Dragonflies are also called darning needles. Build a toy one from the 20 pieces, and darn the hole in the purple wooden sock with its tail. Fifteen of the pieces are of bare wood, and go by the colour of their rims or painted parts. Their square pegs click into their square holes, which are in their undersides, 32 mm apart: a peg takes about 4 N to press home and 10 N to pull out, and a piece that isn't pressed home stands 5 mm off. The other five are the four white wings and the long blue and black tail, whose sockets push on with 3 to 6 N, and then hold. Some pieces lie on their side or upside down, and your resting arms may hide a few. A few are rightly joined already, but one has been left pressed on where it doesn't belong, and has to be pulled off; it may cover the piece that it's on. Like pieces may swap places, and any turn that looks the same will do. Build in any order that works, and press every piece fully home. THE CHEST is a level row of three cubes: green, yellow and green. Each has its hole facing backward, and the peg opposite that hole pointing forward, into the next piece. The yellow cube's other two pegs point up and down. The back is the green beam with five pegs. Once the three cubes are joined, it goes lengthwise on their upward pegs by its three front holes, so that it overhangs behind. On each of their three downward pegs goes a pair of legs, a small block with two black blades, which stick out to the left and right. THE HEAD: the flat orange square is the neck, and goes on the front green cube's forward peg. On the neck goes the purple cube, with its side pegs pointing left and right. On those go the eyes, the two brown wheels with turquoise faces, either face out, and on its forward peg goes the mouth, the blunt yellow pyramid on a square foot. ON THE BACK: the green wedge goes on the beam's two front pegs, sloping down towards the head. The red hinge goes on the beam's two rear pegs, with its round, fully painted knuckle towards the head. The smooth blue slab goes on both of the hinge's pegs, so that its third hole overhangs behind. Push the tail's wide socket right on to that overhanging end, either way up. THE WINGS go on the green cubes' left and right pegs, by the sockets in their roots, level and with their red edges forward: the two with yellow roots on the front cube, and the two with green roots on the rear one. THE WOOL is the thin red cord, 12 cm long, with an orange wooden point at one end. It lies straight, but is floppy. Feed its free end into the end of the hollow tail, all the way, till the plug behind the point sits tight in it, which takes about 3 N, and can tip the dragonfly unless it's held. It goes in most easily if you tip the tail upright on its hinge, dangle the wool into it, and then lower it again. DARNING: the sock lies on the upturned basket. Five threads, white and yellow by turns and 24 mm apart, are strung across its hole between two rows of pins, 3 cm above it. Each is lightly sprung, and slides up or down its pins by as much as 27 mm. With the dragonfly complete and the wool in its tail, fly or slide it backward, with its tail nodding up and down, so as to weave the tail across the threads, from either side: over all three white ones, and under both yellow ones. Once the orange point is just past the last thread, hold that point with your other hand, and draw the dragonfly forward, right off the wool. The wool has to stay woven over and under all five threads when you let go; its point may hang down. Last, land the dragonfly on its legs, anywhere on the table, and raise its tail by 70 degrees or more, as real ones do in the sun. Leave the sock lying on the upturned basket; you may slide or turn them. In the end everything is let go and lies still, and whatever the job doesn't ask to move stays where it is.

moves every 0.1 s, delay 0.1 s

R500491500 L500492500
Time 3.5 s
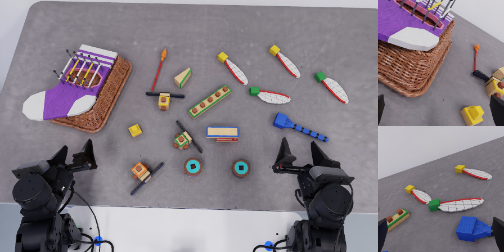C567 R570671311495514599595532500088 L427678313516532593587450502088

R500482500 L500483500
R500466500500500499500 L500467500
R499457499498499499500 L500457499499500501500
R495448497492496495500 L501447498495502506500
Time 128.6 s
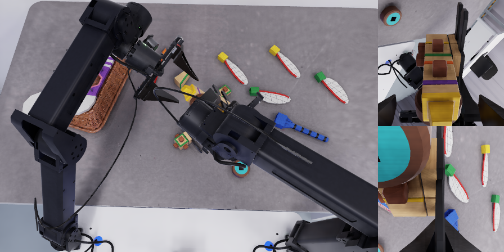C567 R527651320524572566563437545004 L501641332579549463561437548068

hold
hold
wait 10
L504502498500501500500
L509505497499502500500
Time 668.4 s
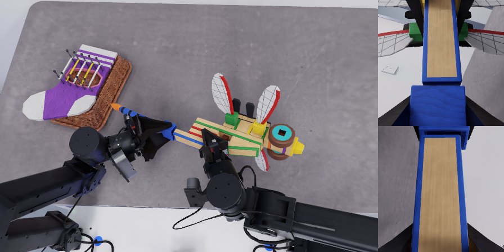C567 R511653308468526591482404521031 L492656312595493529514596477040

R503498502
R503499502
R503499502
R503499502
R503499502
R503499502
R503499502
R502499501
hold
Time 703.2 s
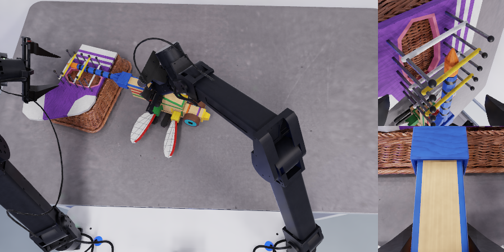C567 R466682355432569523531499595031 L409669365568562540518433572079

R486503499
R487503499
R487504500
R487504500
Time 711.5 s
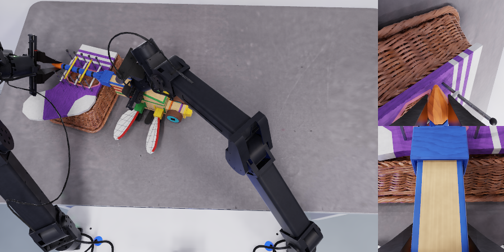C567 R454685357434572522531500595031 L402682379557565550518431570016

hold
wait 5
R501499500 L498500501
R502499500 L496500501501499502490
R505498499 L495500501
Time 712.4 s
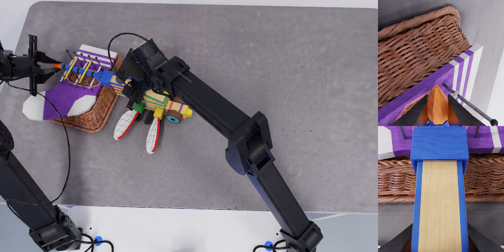C567 R454686358434571522531499595031 L402682379556566550518431570016

R507496498 L493499502501499502490
R508496498 L493498503501499503490
R509496498 L491499503501498503490
R510497497 L493500501
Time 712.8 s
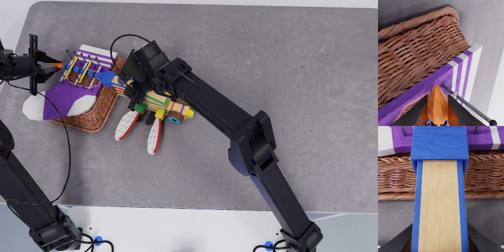C567 R456686357434572522531500595031 L401682379554567551520431570015

R509497498 L496499501
R510496498 L501499500501501499490
R511497497 L505498499500501498490
R514496496 L507498498500502497490
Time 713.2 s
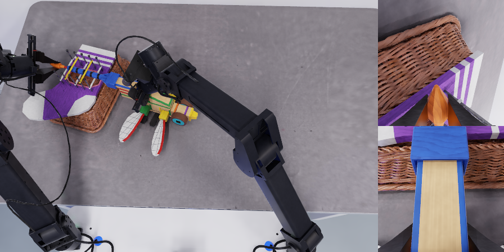C567 R459686356434572522531500595031 L400683379554567551519431570015

R516496496 L508497498500502496490
R523496493 L506497499500502497490
R529497491 L502498500
R533496491 L499498500
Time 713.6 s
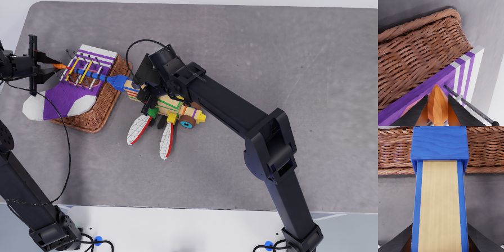C567 R469685352434572522531500595031 L402682379556566550519431570015

R532496491 L498499501
R532497490 L497500501
R531497489 L497500501
R530497490 L498500500
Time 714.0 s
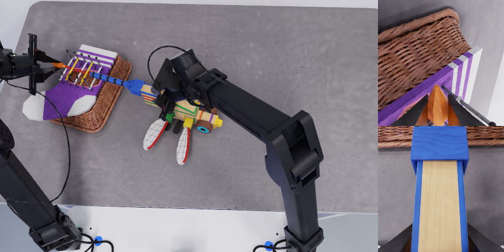C567 R479685349434572522532500595031 L401682379556566550519431570015

R526498491
R520498493
R516498493
R514497494
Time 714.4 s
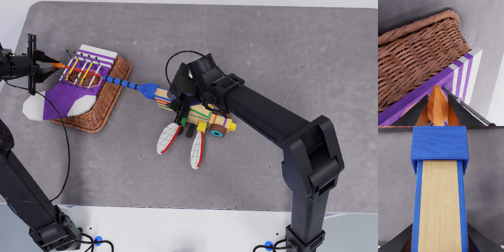C567 R488685346434571523532500595031 L401682379556566550519431570015

R512498495
R510498495
R508499495
R508498495
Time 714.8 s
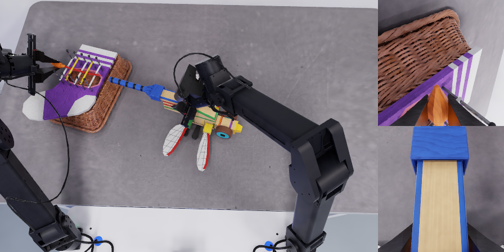C567 R492685345434571523532500595031 L401682379557565550519431570015

R508498496
R506498497
R503499497 L500501500
R501499497 L500502500
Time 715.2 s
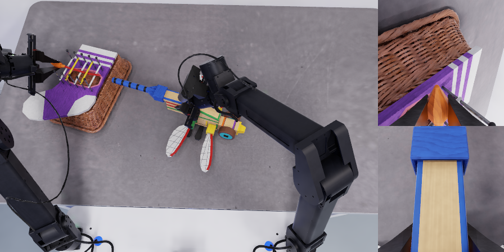C567 R493685344434571523532499595031 L401682379557565550519431570015

R501499497 L500503500
R501498497 L500502500
R501498497
R501498497
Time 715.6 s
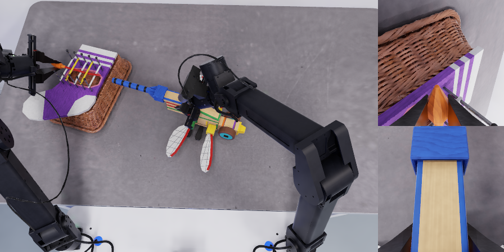C567 R493684344433571523532499595031 L401683379557565550519431570015

R501499497
R501499497
R501500498
R501500498
R501500498
R501500498
R501500498
R501500498
R501500498
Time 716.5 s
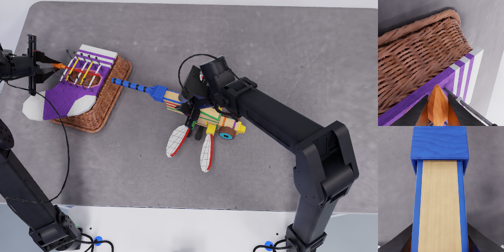C567 R493684344433571522531499595031 L401683379557565550519431570015

hold
hold
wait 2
R506500499500504501490 L500500500500500500522
R511500498500508501490 L500500500500500500522
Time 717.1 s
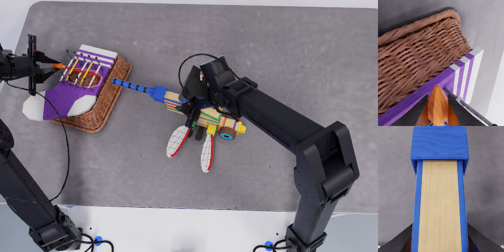C567 R494684343433571522531500595031 L401683379557565550519431570019

R520499499501515501490 L495495496500500500517
R527497501502521500490 L491489491
R535496501502527500490 L486483487
R539496502502531500490 L485478484
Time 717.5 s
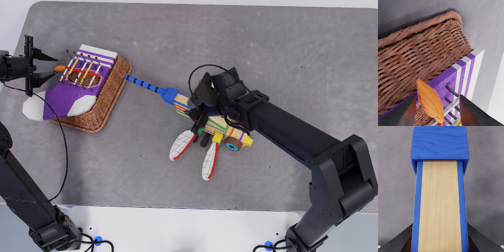C567 R505684340441571539555500583031 L397680376557566550518431570036

R542497501502533501490 L488479485
R543496502502534501490 L491482487
R543495502503534501490 L496488492
R543495501503533501490 L501493496
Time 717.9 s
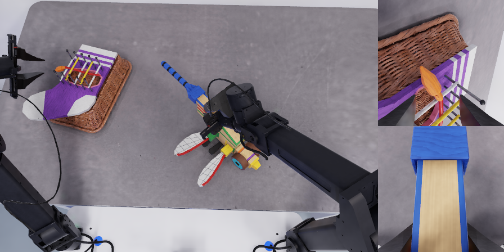C567 R518683337458570557580499560031 L392675373557566550518431570036

R544496500503533501490 L502495499
R545496499503534500490 L502496499
R546495499503534500490 L502496499
R546496497502534500490 L502496499
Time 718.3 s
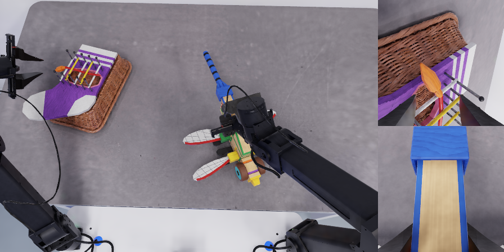C567 R533682335483569570597499525031 L393675372557566550518431570036

R542498497502531500490 L502496499
R539500498502528499490 L502497499
R530507499502521499490 L502497499
R523513499502516498490 L501497500
